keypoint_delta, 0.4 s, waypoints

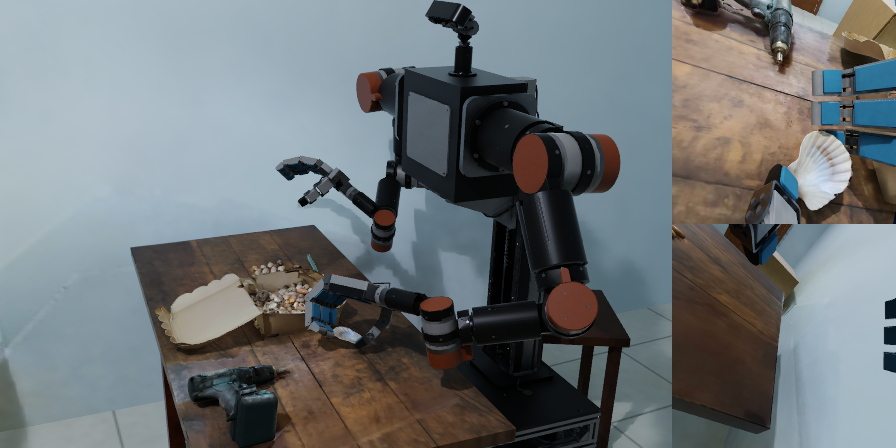R -117 728 2263, -74 62 -25, 34 2 -94, 141, tips -102 -34 150, -164 -200 127, -134 -218 125, -105 -237 123. L 21 829 1510, -32 88 -36, -91 -18 37, 30, tips -100 65 136, -100 116 136, -65 118 126, -38 132 120. Camera 859, 0 34 94, 100 0 0

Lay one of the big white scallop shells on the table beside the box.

R500500500498500504502500496m500500500 L500505500505502499496500503t500500500i500500500m500500500r500500500
